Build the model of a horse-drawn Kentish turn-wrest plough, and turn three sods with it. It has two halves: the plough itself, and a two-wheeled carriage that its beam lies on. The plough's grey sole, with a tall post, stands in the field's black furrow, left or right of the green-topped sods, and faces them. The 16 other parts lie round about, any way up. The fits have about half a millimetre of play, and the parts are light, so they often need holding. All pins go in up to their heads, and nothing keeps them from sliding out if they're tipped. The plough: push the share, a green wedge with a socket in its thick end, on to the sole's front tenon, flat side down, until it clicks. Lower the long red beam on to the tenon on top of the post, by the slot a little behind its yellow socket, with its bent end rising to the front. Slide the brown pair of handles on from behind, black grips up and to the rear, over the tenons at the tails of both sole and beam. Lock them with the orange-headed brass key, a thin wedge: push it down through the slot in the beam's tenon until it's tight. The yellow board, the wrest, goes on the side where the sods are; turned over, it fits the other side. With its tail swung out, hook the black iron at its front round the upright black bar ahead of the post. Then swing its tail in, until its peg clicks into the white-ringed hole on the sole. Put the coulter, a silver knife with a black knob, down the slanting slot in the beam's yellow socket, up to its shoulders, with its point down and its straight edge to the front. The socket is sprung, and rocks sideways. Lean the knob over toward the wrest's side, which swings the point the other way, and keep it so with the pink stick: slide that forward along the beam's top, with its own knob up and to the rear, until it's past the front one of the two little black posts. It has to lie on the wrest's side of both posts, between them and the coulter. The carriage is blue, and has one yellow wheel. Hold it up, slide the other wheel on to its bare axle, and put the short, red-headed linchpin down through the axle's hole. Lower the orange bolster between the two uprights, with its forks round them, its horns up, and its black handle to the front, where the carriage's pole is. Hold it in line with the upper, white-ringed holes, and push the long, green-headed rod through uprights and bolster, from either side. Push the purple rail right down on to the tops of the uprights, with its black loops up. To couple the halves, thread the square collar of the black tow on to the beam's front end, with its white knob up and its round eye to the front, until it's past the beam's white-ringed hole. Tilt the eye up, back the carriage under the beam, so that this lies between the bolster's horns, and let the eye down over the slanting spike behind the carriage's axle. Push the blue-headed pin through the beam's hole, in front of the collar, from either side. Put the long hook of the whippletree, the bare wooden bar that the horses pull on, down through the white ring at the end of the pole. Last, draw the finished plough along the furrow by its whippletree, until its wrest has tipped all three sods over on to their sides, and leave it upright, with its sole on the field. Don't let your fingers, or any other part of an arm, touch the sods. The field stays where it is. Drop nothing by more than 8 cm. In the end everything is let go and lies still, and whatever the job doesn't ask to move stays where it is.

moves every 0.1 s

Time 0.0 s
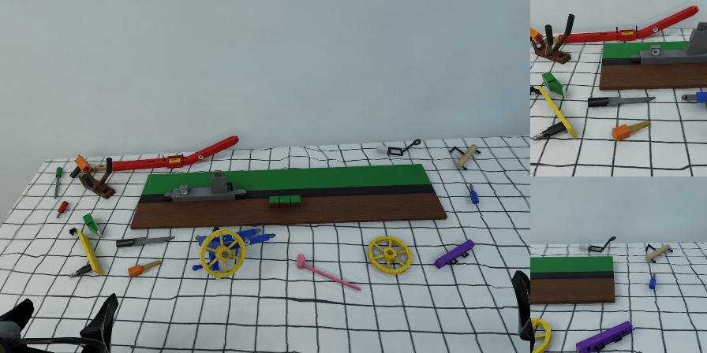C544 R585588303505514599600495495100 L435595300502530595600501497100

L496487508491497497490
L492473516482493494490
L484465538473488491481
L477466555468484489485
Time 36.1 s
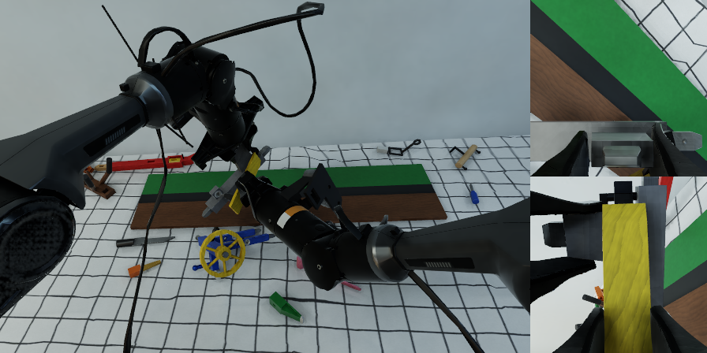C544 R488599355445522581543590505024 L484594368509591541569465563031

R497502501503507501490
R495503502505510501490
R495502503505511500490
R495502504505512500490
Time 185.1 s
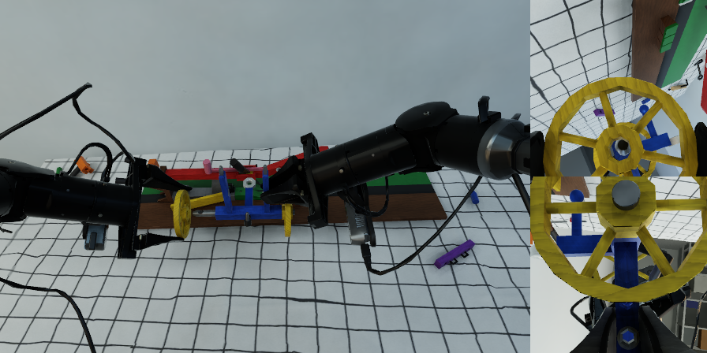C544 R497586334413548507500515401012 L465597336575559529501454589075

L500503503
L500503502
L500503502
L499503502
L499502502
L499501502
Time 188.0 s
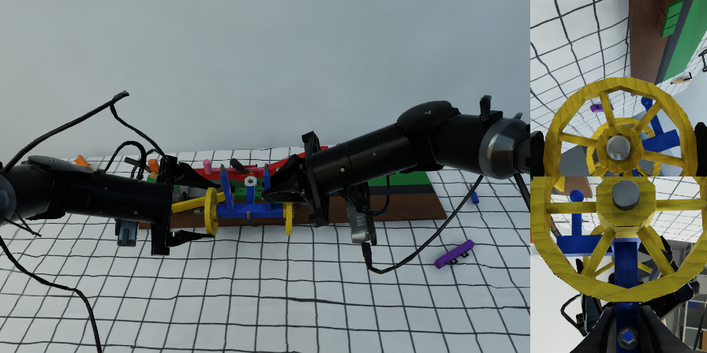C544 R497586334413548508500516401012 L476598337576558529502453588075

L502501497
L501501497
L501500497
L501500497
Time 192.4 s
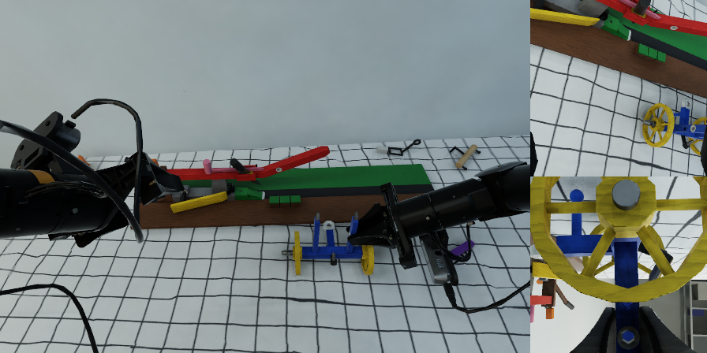C544 R530612332415552505497505400012 L461573322537569563586449506086

R497499495498498502490 L490474493532516529500
R498499496 L491473492533517529500
R499499497 L493474493530515526500
R499499499 L494476493528514523500
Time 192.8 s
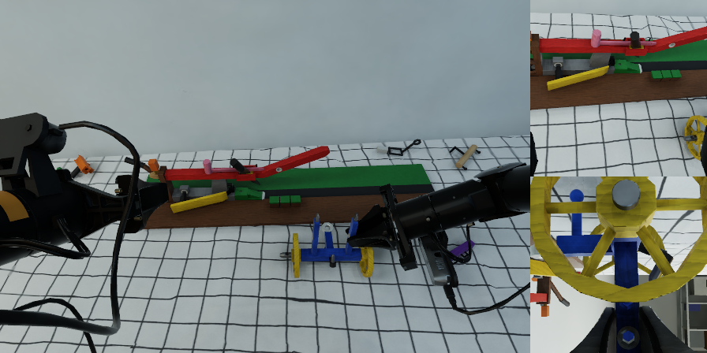C544 R530612331414550503499504400012 L457566320530557577595480477086

L496480495522511518500
L498483496518509514500
L501488498512506508500
L501492500508504504500
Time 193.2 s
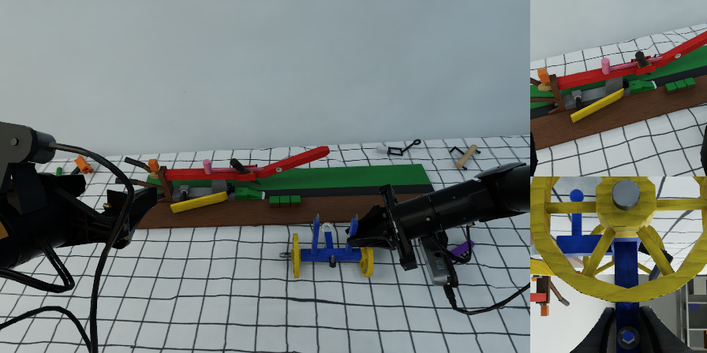C544 R530612331414550503499504400012 L456563318529549582595499467086

L502494501505502501500
L502494501504502500500
L502494501503501498500
L502494501503501498500
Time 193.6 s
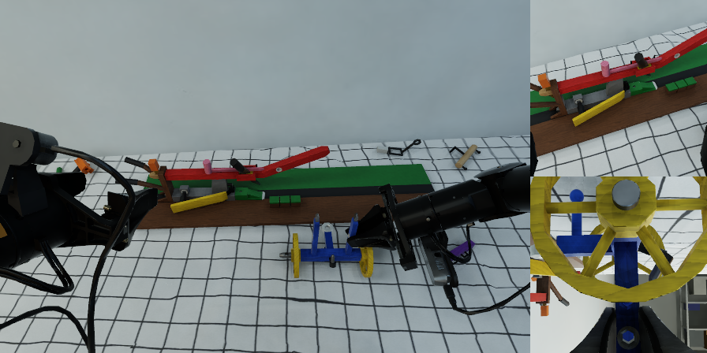C544 R530612331414550503499504400012 L456562318530548582594501465086

L502495500503500498500
L501497500
hold
hold
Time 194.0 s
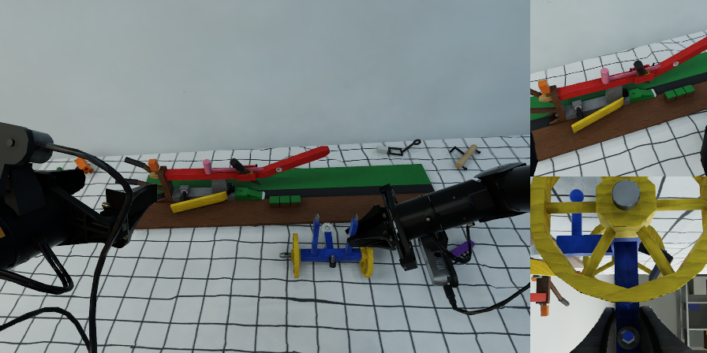C544 R530612331414550503499504400012 L456561318530546584594500466086

hold
hold
hold
hold
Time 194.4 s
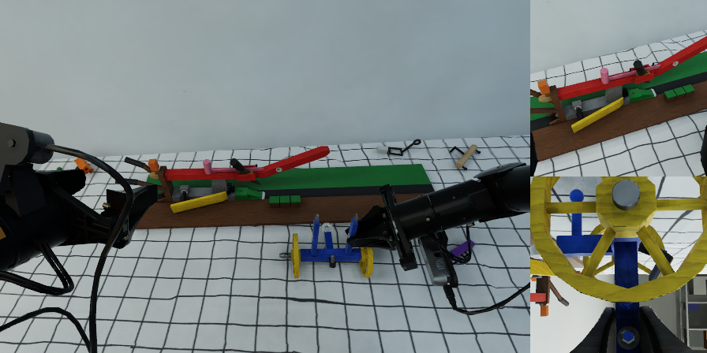C544 R530612331414550503499504400012 L456562318530546584594500466086

hold
R500504500
R499508501
R499507501
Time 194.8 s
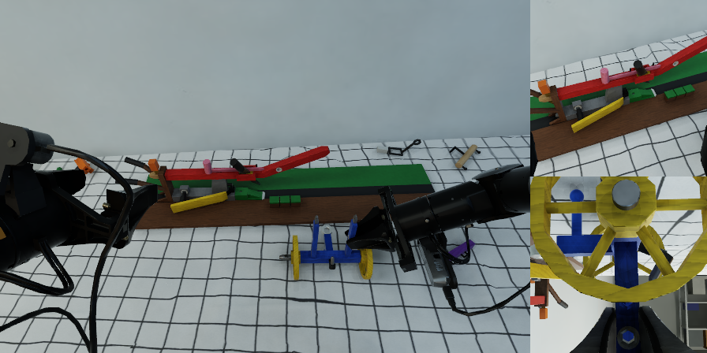C544 R530613331414550502499503400012 L456562318530546584594500466086

R500504501
R500504501
R500503501
R501504501
R501504502
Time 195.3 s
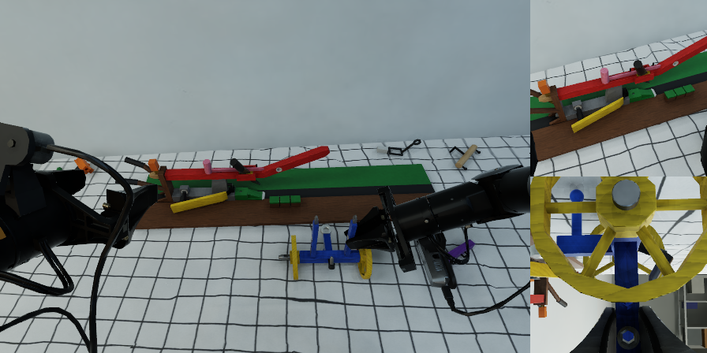C544 R530613331413550502499503400012 L456562318530546584594500466086

R501503501
R501503501
R501503500500501499514
R501503501500501499512
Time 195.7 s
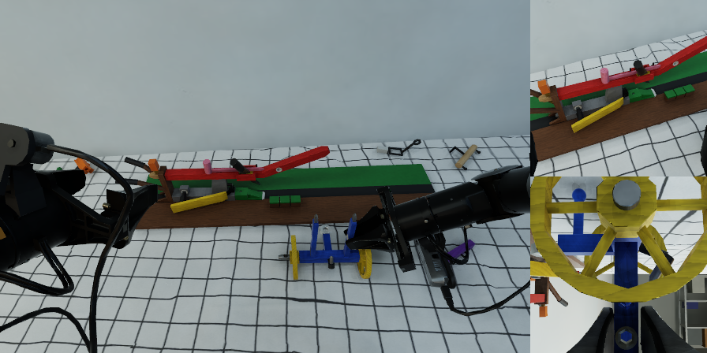C544 R529613332413550503499504400019 L456562318530546584594500466086

R501503500500501499508
R500502499
hold
hold
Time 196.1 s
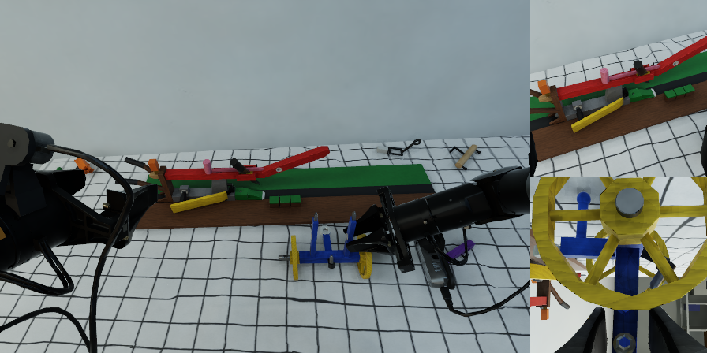C544 R530614332414550503499504400023 L456562318530546584594500466086

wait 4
R512494501501501497500 L495500515496497503500
R523489502503501495500 L489501529492494507500
R528483500509498490500 L479504548487491510488
R527479497514494487500 L472513560482489512488
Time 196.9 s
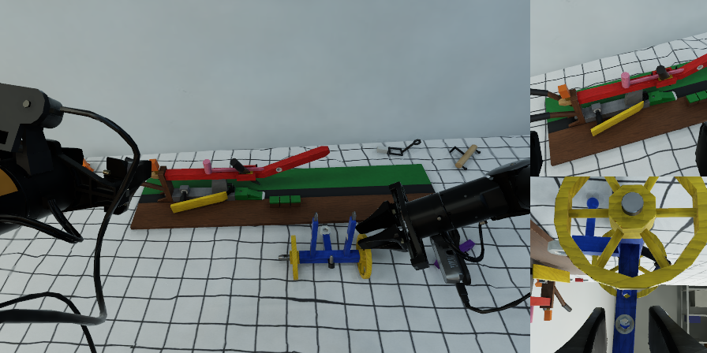C544 R535611331417555505500509400023 L452560329521553582596505472078

R522474494523489482500 L465521563479489512487
R519471494529485478500 L462526561478490510492
R518470494534483475500 L457533556478491508490
R517469495536482473500 L455536552479492506493
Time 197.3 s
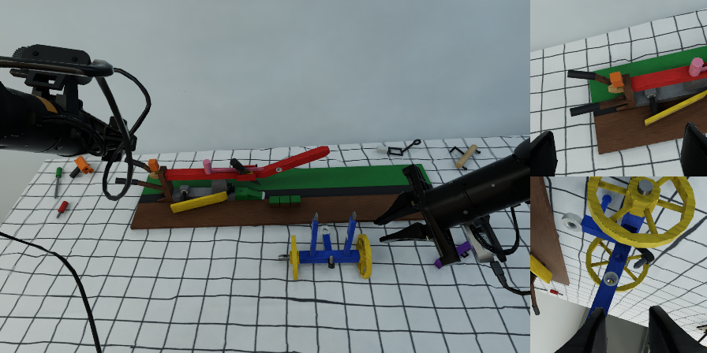C544 R541602328430571511520535409023 L440569350504572569598512482063

R517469495536481473500 L452539546481493504490
R518468496537481473500 L450542542481493502493
R518467496537481473500 L448546535481494501491
R518466497537481473500 L447548531482494500494
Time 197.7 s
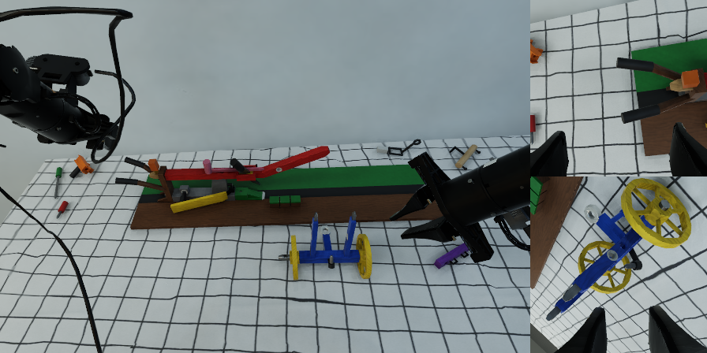C544 R546593325447581527552555435023 L423582365496584553598513488052

R518466497537482473500 L446551524482495499491
R518467496537482473500 L446552520483495497494
R519467495537482473500 L446554513483495496492
R519467495537482473500 L446555509484495495494
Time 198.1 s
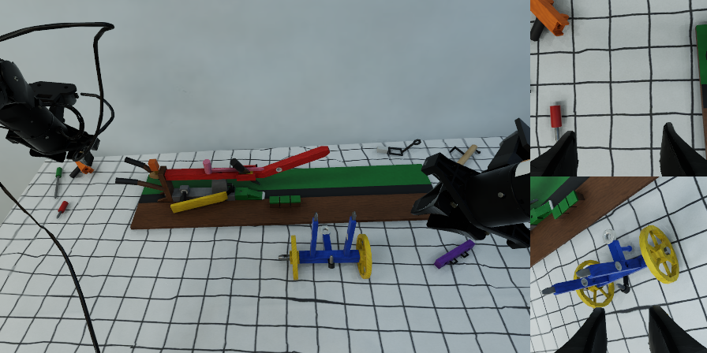C544 R550583322462579548578555471023 L404599372494593537599510493041

R518466496537482473500 L448555503485496495492
R517465496537482473500 L451554498486496494495
R517463496538482473500 L458549494488497494494
R517462495538482473500 L465543493489498494500
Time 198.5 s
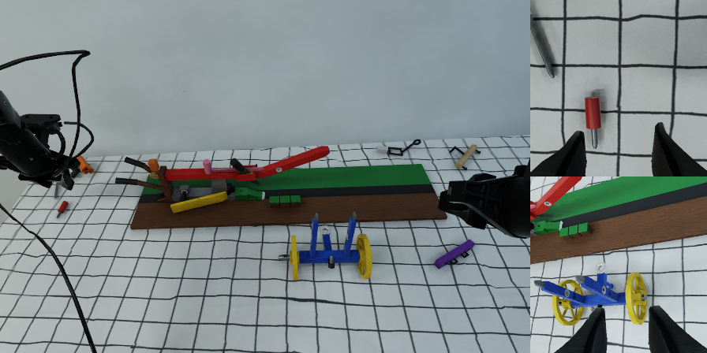C544 R554574320470568567593538504023 L389615373495597525600506496034

R516464496535483475500 L474533492492498495500
R514466496532485477500 L481526492493499495500
R511472497526488482500 L490516494496499496500
R510476498522492486500 L496508495497500497500
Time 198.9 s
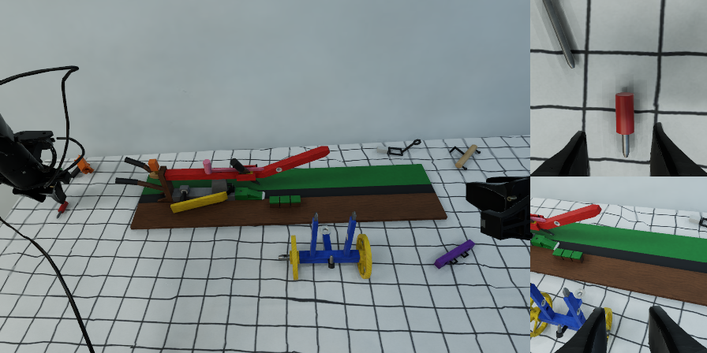C544 R558565318470549582595506532023 L382624371498598518600503498032

R507482500514495491500 L500504496498500497500
R503487501509498496500 L500503497498500497500
R502490501506500499500 L500503497498500497500
R502491502504501500500 L501503496498500497500
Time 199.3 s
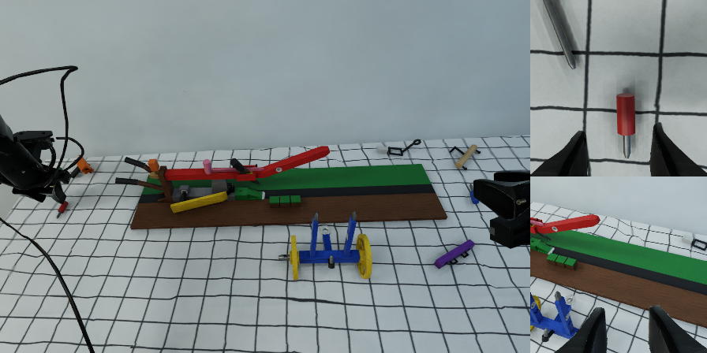C544 R559564318470545584594499535023 L382624371499598518600502498032

R502491501504501500500 L500503496
R502490501504500500500 L500502498
R501491501504500500500
R501493501
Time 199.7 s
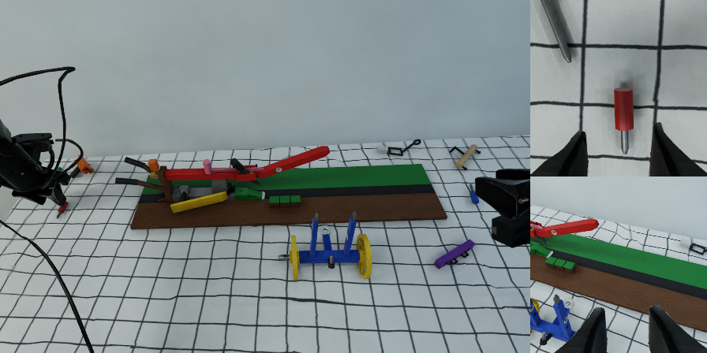C544 R559562318470544585594497535023 L382625371500599517600500498032

R500495501
R501497501
R501498500
R500498500
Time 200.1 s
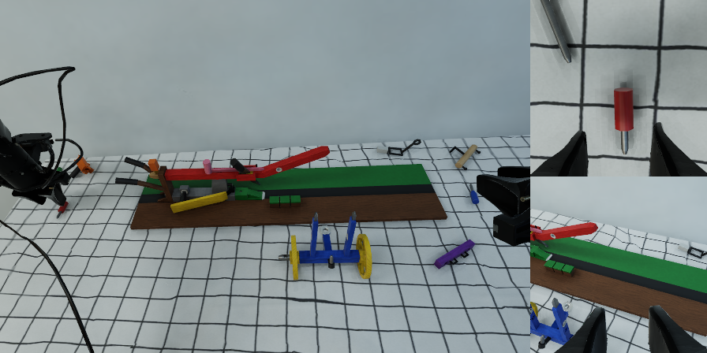C544 R560562318470543585594497535023 L382625371500599517600500498032

hold
hold
hold
hold
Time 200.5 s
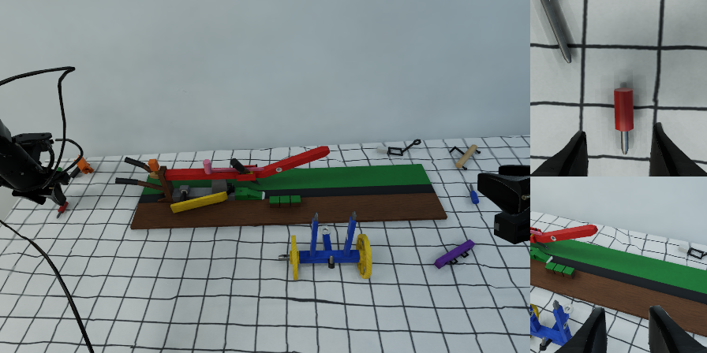C544 R560561318470542586594498534023 L382625371500599517600500498032

hold
L501509501
L501519503500499501500
L501525505
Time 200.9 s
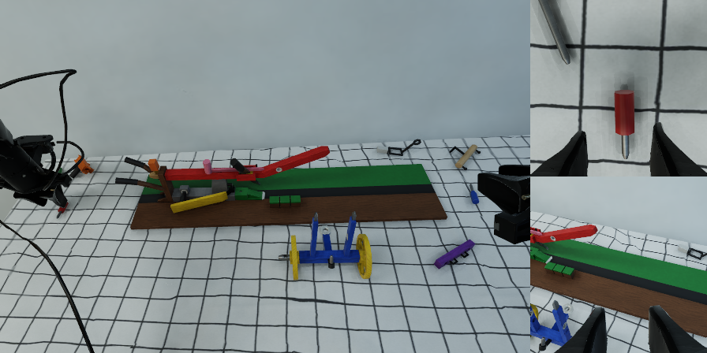C544 R560561318470542586594497534023 L381627371500599516600500498032

L501528506
L500519504
L501510503
L502504503
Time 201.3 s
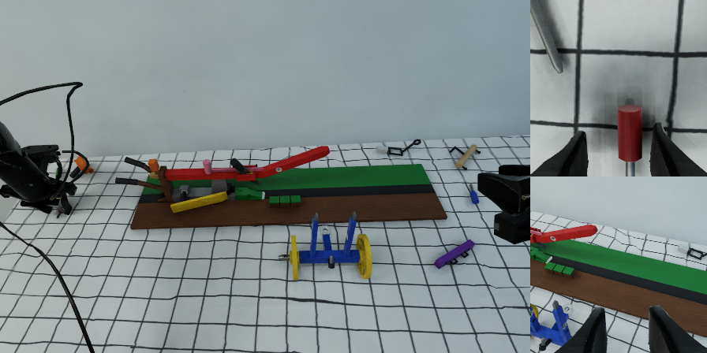C544 R560561318470542586594497534023 L381633371500599516600500499032

L503502503
L503502502
L502502501
hold
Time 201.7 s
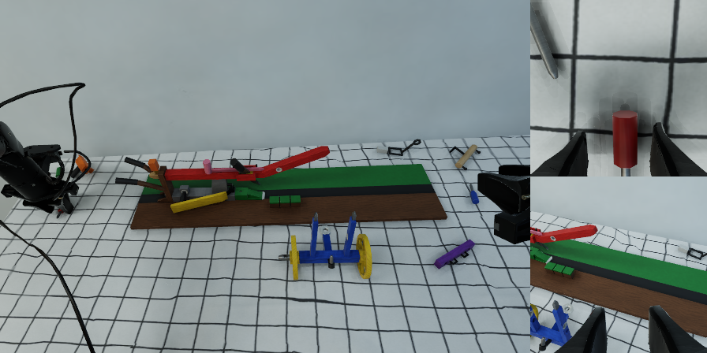C544 R560561318470542586594497534023 L381633372500599517600500499032

hold
L500500500500500500474
L500500500500500500474
L499500499500500500488
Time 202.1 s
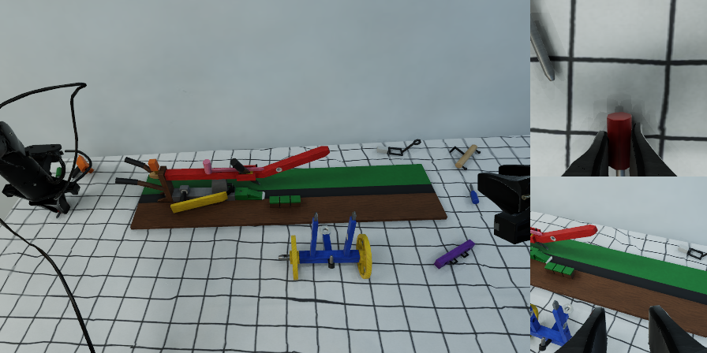C544 R560561318470542586594497534023 L382633372500599517600500499011

L499501499
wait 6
L500488500
L501475500
L506473492499511501490
L510473485498520501490
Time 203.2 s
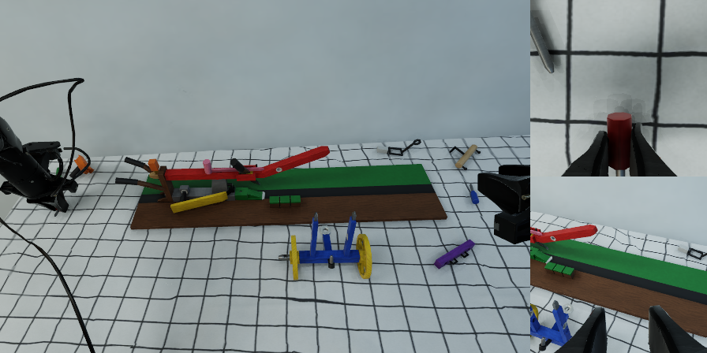C544 R560561318470542586594497534023 L383630371501599516600500494011

L516478476498533502490
L520485469497540502490
L523490463498544501490
L524491463499545500490
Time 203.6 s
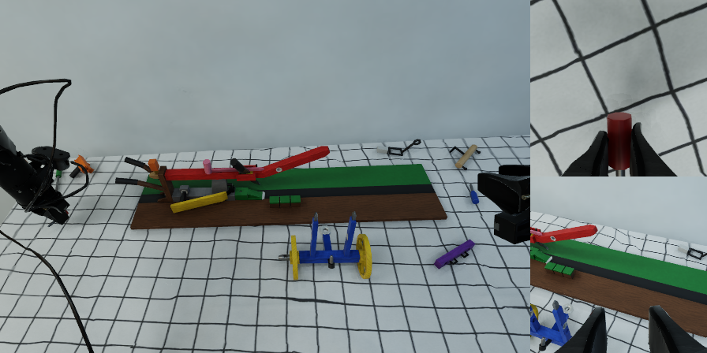C544 R560561318470542586594497534023 L390627359506599509587499452011

L524491463501546499490
L524491462502546499490
L525492461503545498490
L525493461504544498490
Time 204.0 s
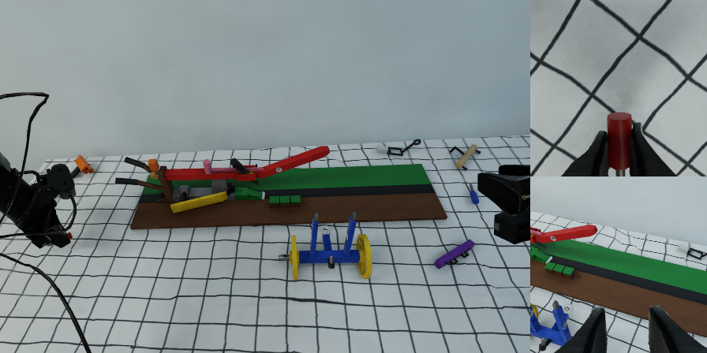C544 R560561318470542586594497534023 L398626345512599504551497414011

L521501469504535498490
L516508477504527498490
L509513490503515498490
L504515498503507499490
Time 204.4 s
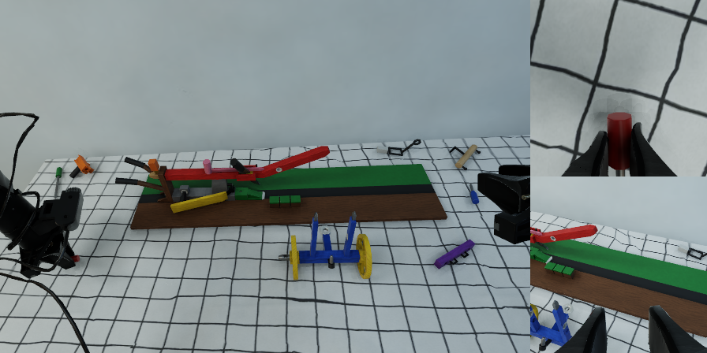C544 R560561318470542586594497534023 L403630337515599502524499403011

L501508503503502499490
L501504503
L501501502
hold
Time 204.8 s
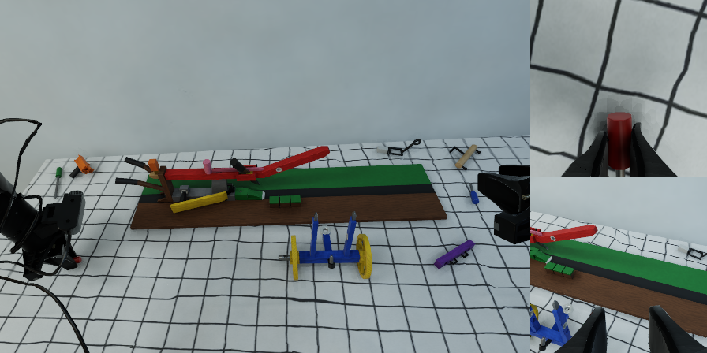C544 R560561318470542586594497534023 L403632337515599504523501403011

hold
hold
hold
hold
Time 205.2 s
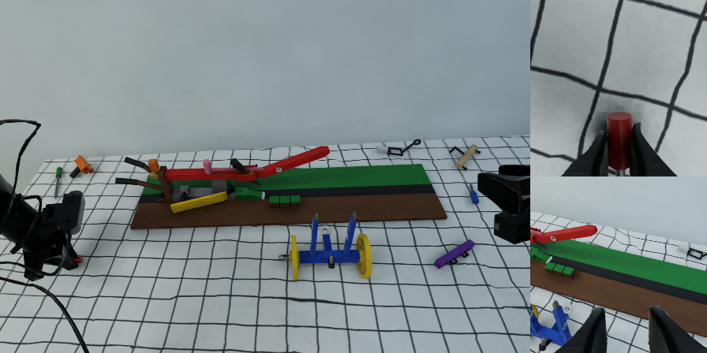C544 R560561318470542586594497534023 L403632338516599505523501403011

L500502500499499499490
L500505500
L500505500
L500502500
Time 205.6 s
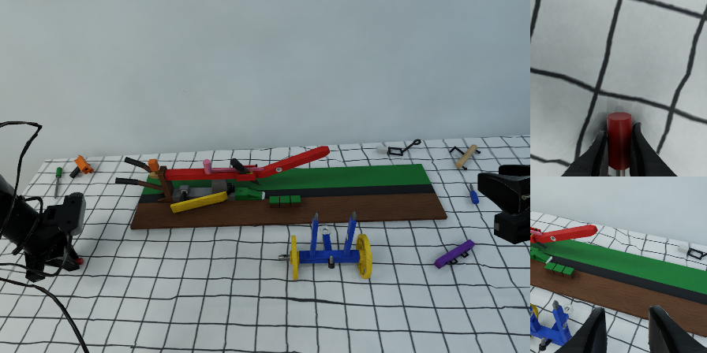C544 R560561318470542586594497534023 L403633337517598504524499403011

hold
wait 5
L500500500500500500514
L500500500500500499512
L500500500500500500508
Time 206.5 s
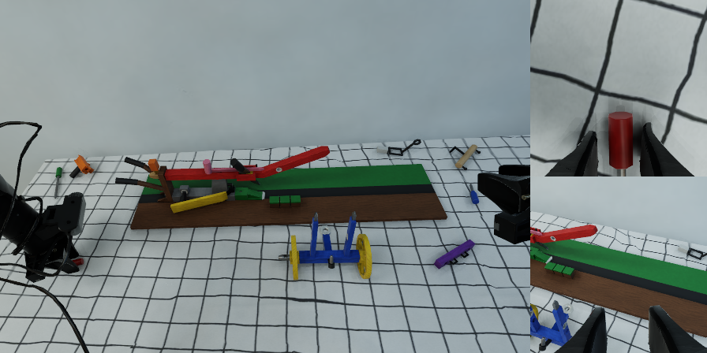C544 R560561318470542586594497534023 L403633338517598504524500403022

hold
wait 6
L498490499
L496480499
L498474500499500505500
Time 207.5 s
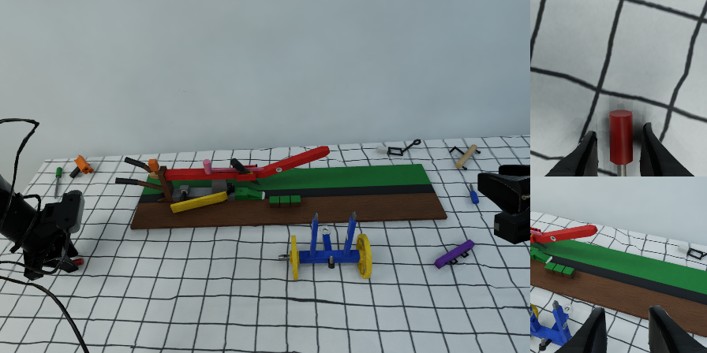C544 R560561318470542586594497534023 L403631338518598503524499403022

L499472500498499511500
L503479501496499521500
L508487502494500528500
L510493503494499530507
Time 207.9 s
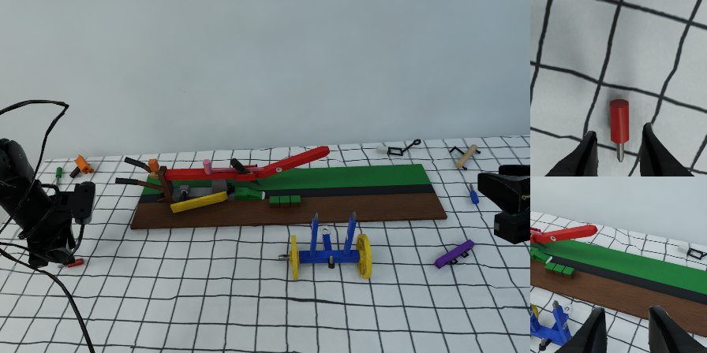C544 R560561318470542586594497534023 L405626338496600496524497403023

L508495503495499530507
L505495504497499524505
L503495503498499519500
L501497500499499511500
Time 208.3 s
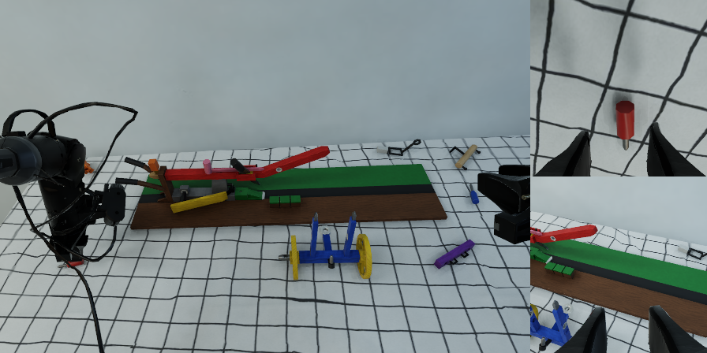C544 R560561318470542586594497534023 L408624339471595493524500403029

L500499499499499506500
L498500498499500503500
L499501498
L499501498
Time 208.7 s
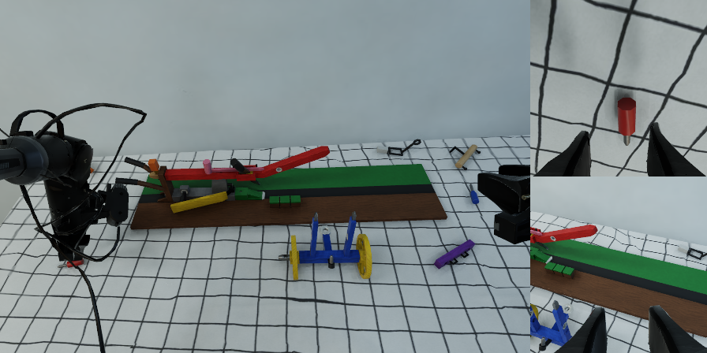C544 R560561318470542586594497534023 L408624339468595493525501403029

L499501498
L499501498
hold
hold
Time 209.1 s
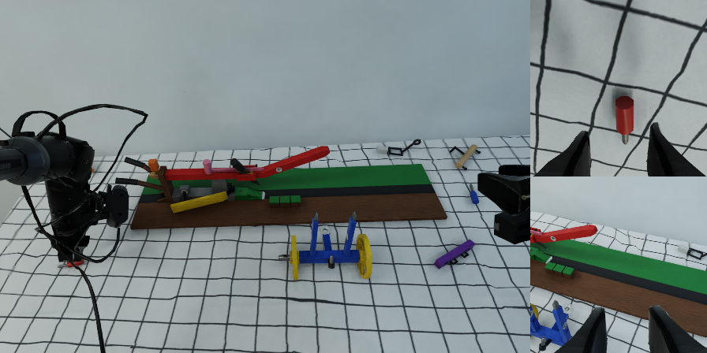C544 R560561318470542586594497534023 L407624339467594492524500403029

hold
hold
L497506499
L494512498499499501500
L492517499
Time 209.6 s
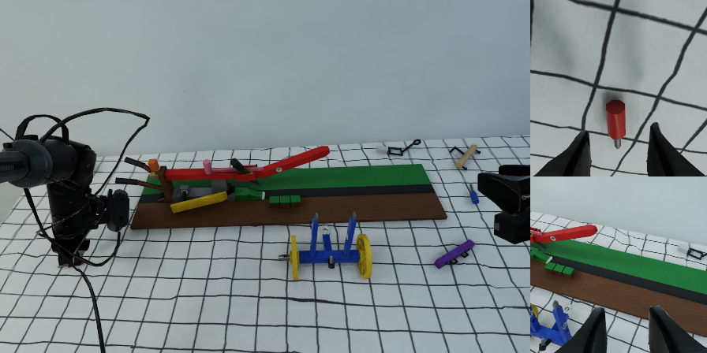C544 R560561318470542586594497534023 L407627337467594490524498403029

L491518501
L492517502
L492515503
L494509503
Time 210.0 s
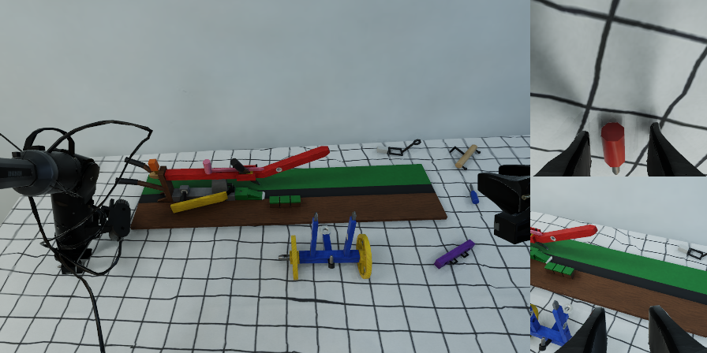C544 R560561318470542586594497534023 L405632337466594489524498403029

L495504503
L496501503
L497501503
L497501502
L497501502
L497501502
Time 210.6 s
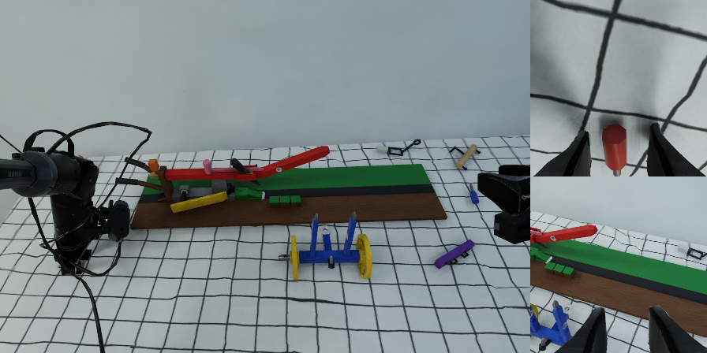C544 R560561318470542586594497534023 L405633337466594490524498403029

L498501501
L499501501500500499477
L500501500500500499477
L500501499499500500489
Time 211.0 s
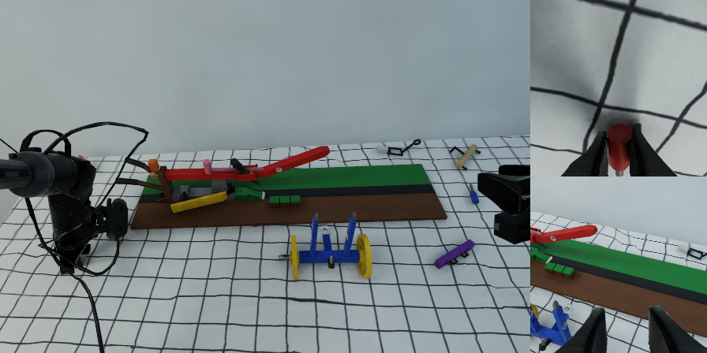C544 R560561318470542586594497534023 L404633338467594492525501403011

L501501498
L501501498
L501500498
L501500498
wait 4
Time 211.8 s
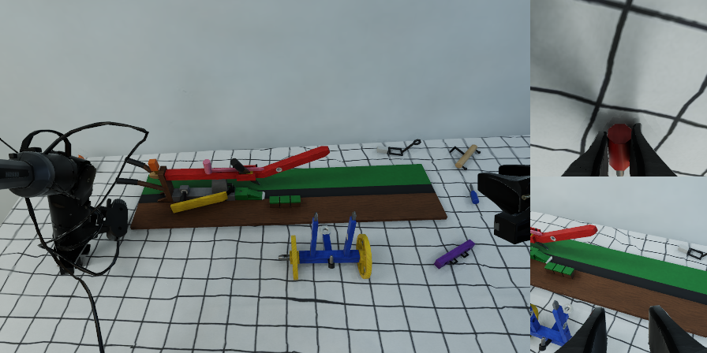C544 R560561318470542586594497534023 L404633338466594491525500403011

hold
hold
hold
R489511505495498500500 L500487502501500500490
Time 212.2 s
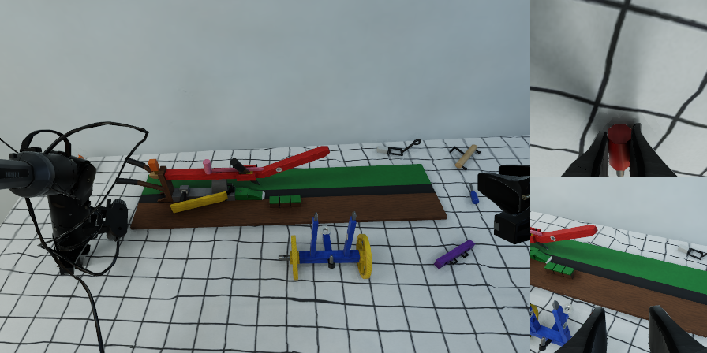C544 R559561318470542585594497535023 L404633338466594491525499403011

R477521510489496500500 L500474503
R461535513484495499500 L501456514512501501490
R450548515480495497500 L502439528523501503490
R444554510481495495500 L505426537534501503490
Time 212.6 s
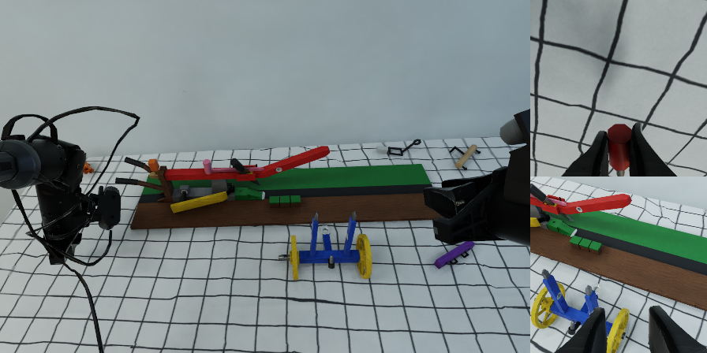C544 R546572321465557574591503541023 L404621339465594498525508404011

R442555505483495494500 L507419542540501504490
R443552497486495494500 L515420548545502502490
R444550492488495493500 L521424551548503500490
R452542489492495494500 L535438556548506494490
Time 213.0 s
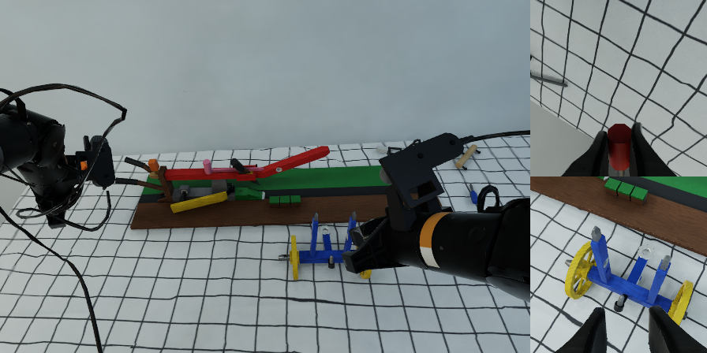C544 R527591320466572561588502547023 L408600353464585539525549416011

R459537488494495495500 L547448559548509490490
R470529489496497496500 L562457554544513484490
R476522491497497497500 L573460546540516479490
R486513495 L582461532534520474490
